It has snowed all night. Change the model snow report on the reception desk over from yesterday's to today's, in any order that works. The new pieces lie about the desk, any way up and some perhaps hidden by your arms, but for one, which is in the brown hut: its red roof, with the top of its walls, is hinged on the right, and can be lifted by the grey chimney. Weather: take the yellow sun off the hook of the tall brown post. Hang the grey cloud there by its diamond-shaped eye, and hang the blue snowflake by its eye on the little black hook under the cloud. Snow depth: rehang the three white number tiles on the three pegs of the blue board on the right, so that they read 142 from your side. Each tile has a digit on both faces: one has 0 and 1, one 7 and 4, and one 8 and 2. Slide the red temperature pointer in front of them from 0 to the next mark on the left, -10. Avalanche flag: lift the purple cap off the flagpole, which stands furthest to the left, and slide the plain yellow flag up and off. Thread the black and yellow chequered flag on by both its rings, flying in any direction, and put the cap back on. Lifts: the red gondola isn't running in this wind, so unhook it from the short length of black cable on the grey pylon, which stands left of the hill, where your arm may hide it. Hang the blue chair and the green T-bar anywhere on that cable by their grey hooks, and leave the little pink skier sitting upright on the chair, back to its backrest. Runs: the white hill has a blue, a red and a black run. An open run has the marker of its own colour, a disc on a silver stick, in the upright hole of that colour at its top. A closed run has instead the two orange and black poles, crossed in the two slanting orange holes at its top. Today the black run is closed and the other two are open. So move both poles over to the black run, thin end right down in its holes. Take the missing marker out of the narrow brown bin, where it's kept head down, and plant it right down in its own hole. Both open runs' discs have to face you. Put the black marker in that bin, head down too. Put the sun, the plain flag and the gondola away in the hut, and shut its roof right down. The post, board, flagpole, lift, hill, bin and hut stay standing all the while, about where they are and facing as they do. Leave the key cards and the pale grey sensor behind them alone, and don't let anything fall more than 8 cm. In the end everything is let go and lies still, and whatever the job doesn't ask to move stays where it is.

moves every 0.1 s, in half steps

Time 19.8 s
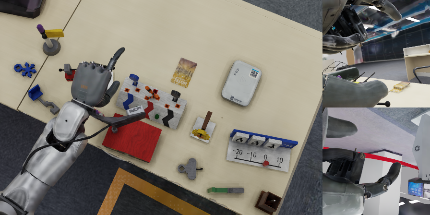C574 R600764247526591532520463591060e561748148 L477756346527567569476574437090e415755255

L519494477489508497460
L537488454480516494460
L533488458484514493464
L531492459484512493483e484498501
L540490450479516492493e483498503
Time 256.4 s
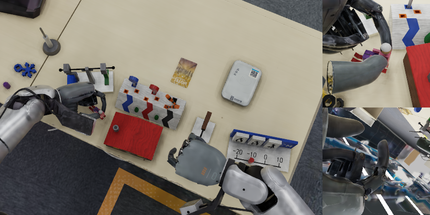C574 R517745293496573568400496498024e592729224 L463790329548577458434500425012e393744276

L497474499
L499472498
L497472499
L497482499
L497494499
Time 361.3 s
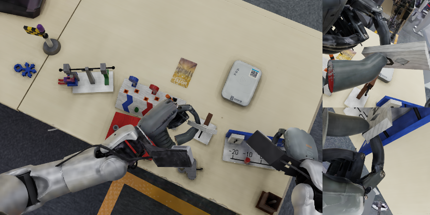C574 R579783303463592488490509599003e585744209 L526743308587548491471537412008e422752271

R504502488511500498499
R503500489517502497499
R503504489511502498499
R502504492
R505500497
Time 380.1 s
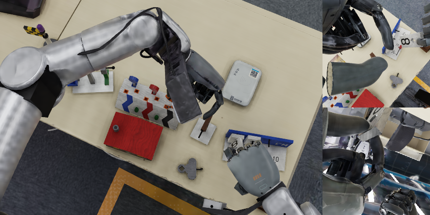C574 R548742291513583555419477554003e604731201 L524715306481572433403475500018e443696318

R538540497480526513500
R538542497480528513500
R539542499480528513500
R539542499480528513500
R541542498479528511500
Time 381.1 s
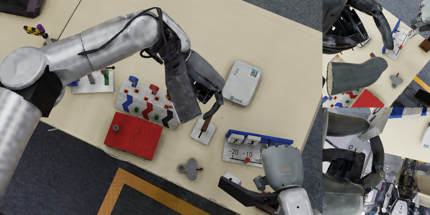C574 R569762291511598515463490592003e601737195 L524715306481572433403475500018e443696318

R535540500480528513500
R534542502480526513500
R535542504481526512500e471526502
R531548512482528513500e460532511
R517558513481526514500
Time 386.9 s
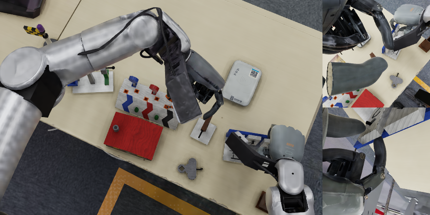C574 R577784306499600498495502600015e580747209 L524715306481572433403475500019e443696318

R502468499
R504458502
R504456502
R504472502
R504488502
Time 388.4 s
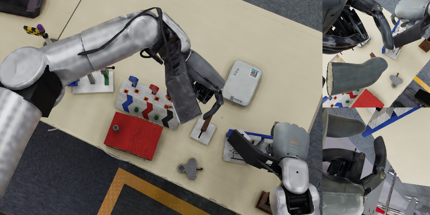C574 R577777306499600499496501600015e582746208 L524716305481573435403475500022e443696318

L502556480523498495517
L500554481518498496510
L497554480518498496500
L499562479525496494500
L497554480520496495500
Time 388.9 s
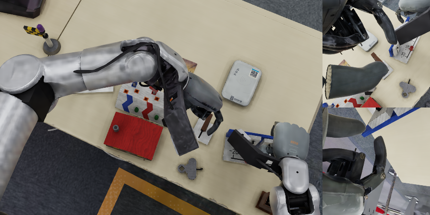C574 R577777306499600499496501600015e582746208 L525730300487586450402481493033e438705317

L497554480518496496500
L499562479523496495500
L496554479520498497500e491546485
L496554479518498496500e490550480
L501560476524496493500
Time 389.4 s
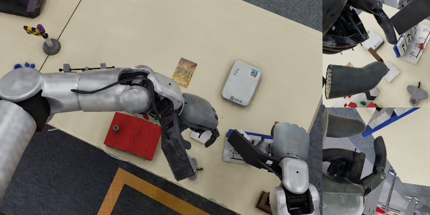C574 R577777306499600499496501600015e582746208 L525744296492595469402487486033e435715314

L500552477518498496500
L500554477518498496500
L501562478525496494500e493554469
L498556473518498496500e495556465
L499552472516498495500
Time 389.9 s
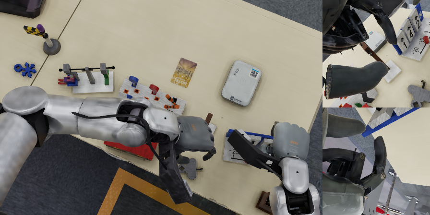C574 R577777306499600499496501600015e582746208 L525759290497599488402495482033e433726308

L502560477522496494500
L499554475518498496500e495550458
L499554475518498496500e493554450
L502560473520496495500
L499558475517498497500
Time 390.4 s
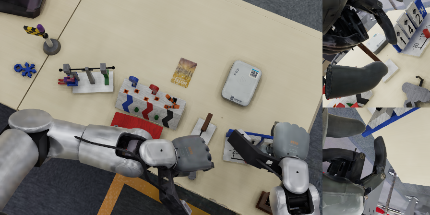C574 R577777306499600499496501600015e582746208 L526773285503600508402504479033e432736298

L499560479517498497500e494540452
L498564482520498497500e493546443
L496564474513498499500
L499540487508498498500
L499532494504498500500e495522465
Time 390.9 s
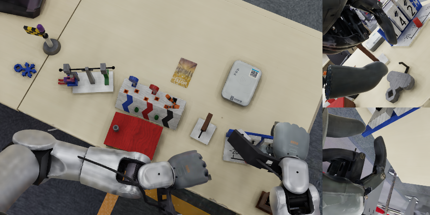C574 R577777306499600499496501600015e582746208 L526786281505598521403510479033e431744289

L499532498504498500500e496524460
L499534494
L499528498502498499500
L500520500
L499518498e498516466
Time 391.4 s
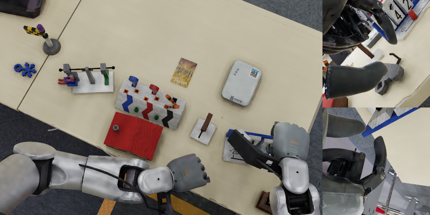C574 R577777306499600499496501600016e582746208 L526792280506597523403511478033e431747283

L500516500503500501500e497518462
L498518497
L497516499
L500514500
L500510500
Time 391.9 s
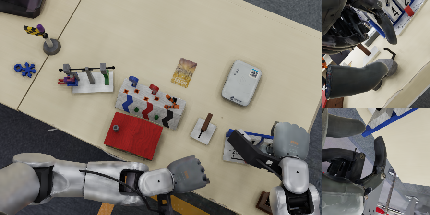C574 R577777306499600499496501600016e582746208 L526796280506597524403511477033e431749278

Le498506485
Le498506485
hold
hold
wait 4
L497506511502500499500
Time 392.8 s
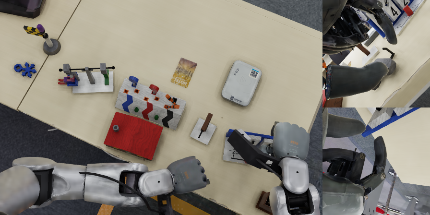C574 R577777306499600499496501600016e582746208 L526796280506597524403511478033e431750276

L495514519
L493518523
L494518525503500501500
L497518525
L496518524
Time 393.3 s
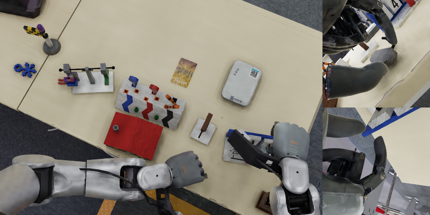C574 R577777306499600499496501600016e582746208 L525801285506597525403512478033e431750278

L501510516500500500493
L504504510500500500493
L505500504502500499493
L504498502502500499495
L501498502500500500485
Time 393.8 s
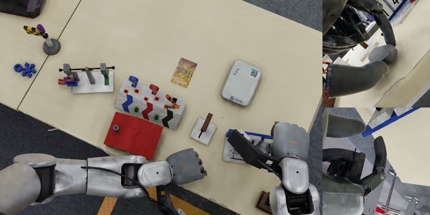C574 R577777306499600499496501600016e582746208 L525802286506597525403511478025e432749278

L501500502500500500487
L501500502500500500493
L501498502500500500493
L501498502500500500493
L501488502
L500476500
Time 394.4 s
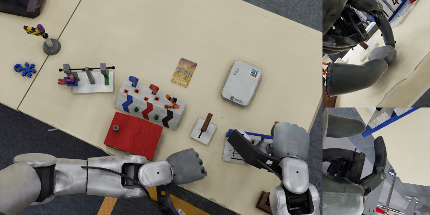C574 R577777306499600499496501600016e582746208 L525801286505597525403511479023e432749278

L501470502
L500470504
L500470504
L500470504
L499470503
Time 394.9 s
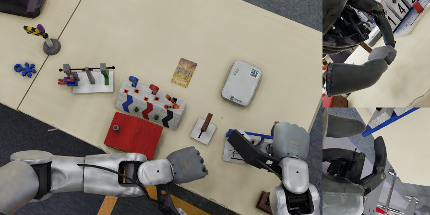C574 R577777306499600499496501600016e582746208 L525794286505597525403511479023e430749280

L499470503
L500482504
L502492503
hold
hold
hold
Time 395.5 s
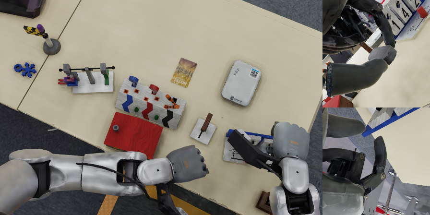C574 R577777306499600499496501600016e582746208 L525791286506597525403511478023e430749281

R493492500495498510519 L508474486502504496490
R483482499492496521519 L515452467506508494490
R482480502494496520509 L517454466506508494490
R477480500490494522500 L511452484509516488490
R471474499489492528500 L504444502513522483490
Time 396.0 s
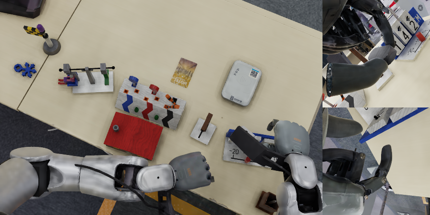C574 R574773305481598490491509599033e582746210 L528780281515594529403519488023e430747282

R469468500488492531500 L499446517517524482490
R469470500487492532500 L500448519517524482490
R471470502489494532500 L498450520516524483490
R471472502489494532500 L498450520515524482490
R468474498487492532500 L496450521516524481490
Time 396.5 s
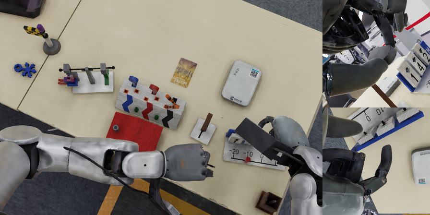C574 R566766305454586477481516597033e580744215 L528766285538586535407536513023e424742293

R469474500487492532500 L496450521517524482490
R469472500487494532500 L496450521517524482490
R469472500487494532500 L498450523517524482490
R468474501487492532500 L498452523516524483490
R468474501487492532500 L498450523516522483490
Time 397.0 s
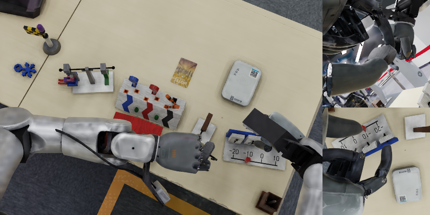C574 R560759304433565464470521593033e577742221 L528753290559572535420546539023e421735301

R468472501487494532500 L499450524517522482490
R467472499487494532500 L499450524517522482490
R466474498488492533500 L499472517510512489490
R467474499488492533500e502488515 L499494510
R467474499487492532500e510486513 L499504503
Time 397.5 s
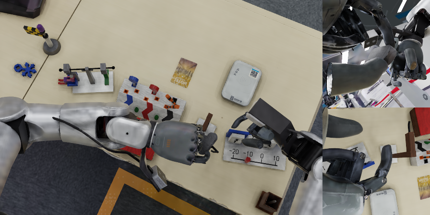C574 R551751303420537452457521588033e574739226 L527745293570563534431550552023e421731305

R480476498487494529500
R477476500486494530500
R481478500485496528500e543476502
R494478501487498525500
R493482500490498522500 L500502500500500500504
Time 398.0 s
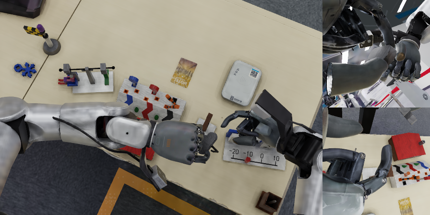C574 R545745302417509445447518583033e580735227 L527745294570563534430550552023e421731305

R488486500493498519500 L500500500
R493494500494498509500 L499500498
R494496501495498508500e517488501
R496492500496500509500
R499492503495500508500
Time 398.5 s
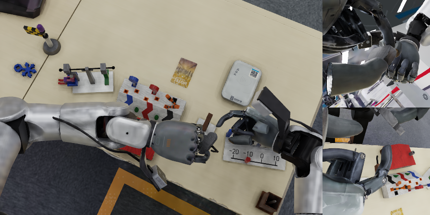C574 R542742302418498443444516581033e582733228 L527745294570563534431550552023e421731305

R496494500495498508500
R491494501496498509500e514488503
R490494499496498509500e518486503
R504492502497502507500
R503496501
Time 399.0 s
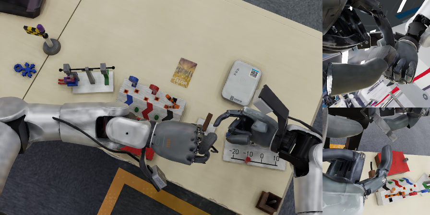C574 R541740302419490442441514580033e584731228 L527745293570563534431550552023e421731305

R500502500
hold
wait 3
R491500496499498498500
R483498492501496497500
R478496488
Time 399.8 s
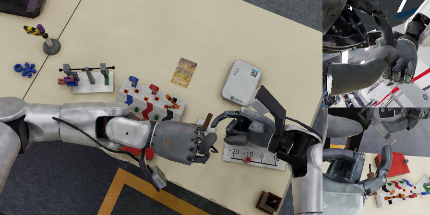C574 R539740301420491441440514579033e584732228 L527745293570563534430550552023e421731305

R480498487e520494490
R488500488e526486493
R504494495
R497494495
R490498492
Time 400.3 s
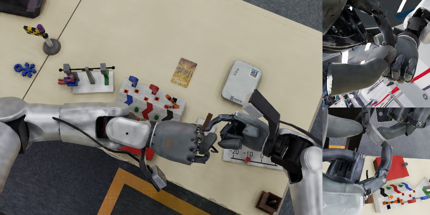C574 R535740299420491441440514579033e587731226 L527745293570563534430550552023e420731305

R490500492e519484500
R494502499500498500492e520478506
R505498509503500498492
R500498507
R495500503500500500494
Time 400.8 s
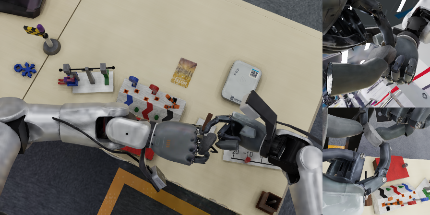C574 R534740299420491441440514579029e589729227 L527746293570563534430550552023e420731305

R497502502500500500495e507484507
R498502501500500500485e509484506
R505496504501500497486
R501498502500500500490
R501498502500500500494
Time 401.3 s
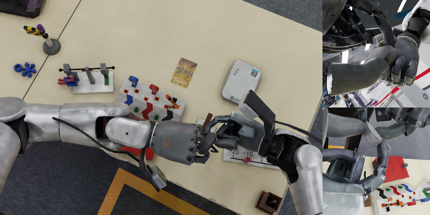C574 R534741299420491440440514579018e590727228 L527745293570563534430550551022e420731305

R501498502500500500495
R501498502500500500494
R500500500500500500504
R500500500
hold
R500500500
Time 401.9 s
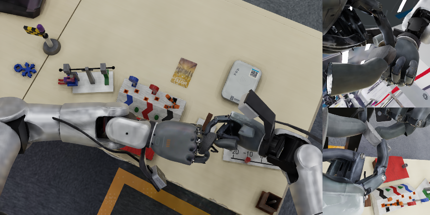C574 R534741299420491440440514578018e590727228 L527745294570563534430550551022e420731305

L500502500501500502514
L500502500501502502511
L496500500500502500513
L494500501498500501512
L482490497498498501507
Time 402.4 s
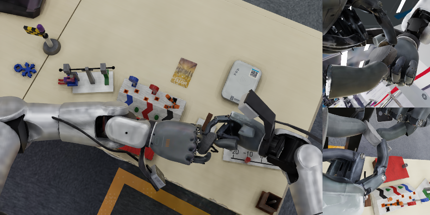C574 R534741299420491440440514578018e590727228 L526745293570563533430549552033e420731305

L472478489
L468472487
L468472487
L481484493
L493496500
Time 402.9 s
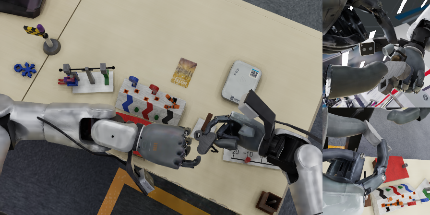C574 R534741299420491440440514578018e590727228 L520740290570563533430550552034e414729306

hold
hold
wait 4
L496490498485498498487
L494482494472494496487
L492480495466492495500
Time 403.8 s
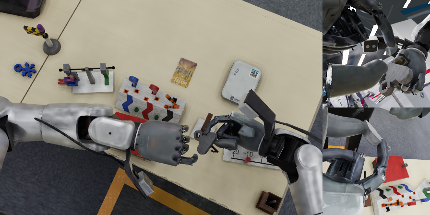C574 R534741299420491440440514578018e590727228 L519737290570566526430558542026e412730304

L492480495465492496500
L492480498466492495500
L492480498467492497500
L492482498466492498500
L493482500466492495500
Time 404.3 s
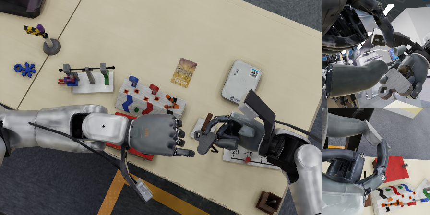C574 R534741299420491440440514578018e590727228 L518732289571569509430570517026e409733301

L492486502465490496500
L491486505466492498500
L491488508466492498500
L492490510466492498500
L492492510466492498500
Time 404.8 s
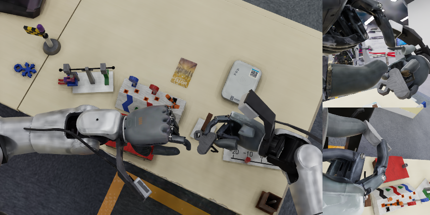C574 R534741299420491440440514578018e590727228 L515728291573568492432572488026e407737297

L493492511466492498500
L494494513466492498500
L494496513466492498500
L494498513466492498500
L496500512466492498500
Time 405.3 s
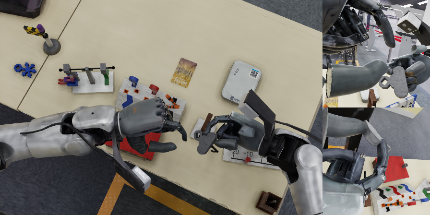C574 R534741299420491440440514578018e590727228 L514727295575562477435565460026e405739292

L497502514467492499500
L498504515465494500500
L498506515464494499500e502518473
L498510515464494499500e503520470
L497514514465494500500
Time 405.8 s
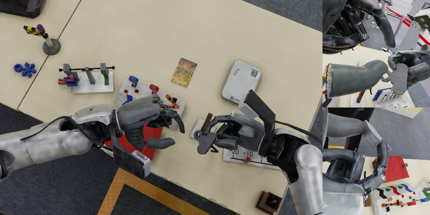C574 R534741299420491440440514578018e590727228 L513728299577551463438549438026e405743287

L498514515465494500500
L501516513465494500500
L501518513465494500500
L502518511464494499500
L502520511465494500500
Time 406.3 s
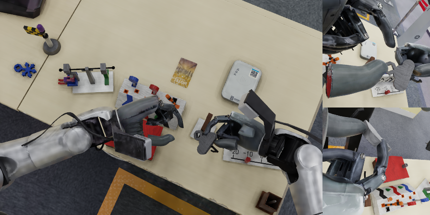C574 R534741299420491440440514578018e590727228 L512732302579537452441526423026e406746282

L502522508463496501500
L504522510464496499500
L504522507464496499500
L506524506463496501500
L507524503465496500500
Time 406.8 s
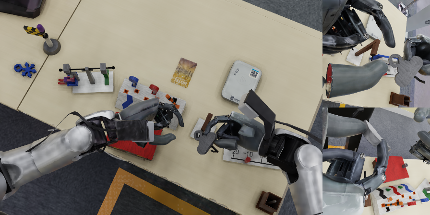C574 R534741299420491440440514578018e590727227 L513738303581520445444499417026e408749277

L507524503464496499500
R527498498513504502500 L507524500464496499500
R553498495524508504500 L509524499464496499500
R544506492526510505500 L510524496464498499500
R524510490526510505500 L510524496464498499500
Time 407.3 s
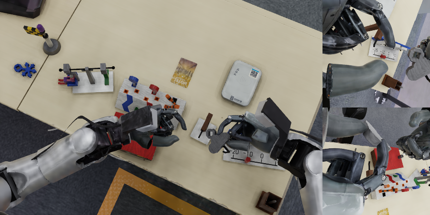C574 R541740298417499444444499583018e593728224 L515743303582500443446472421026e411751272

R507508489526510505500 L509522495463498497500
R504508491526510505500 L510522494465500496500
R495510489526508505500 L509520492465500496500
R491510489528508507500 L509518492465500496500
R478508490522508505500 L509516492470498497500
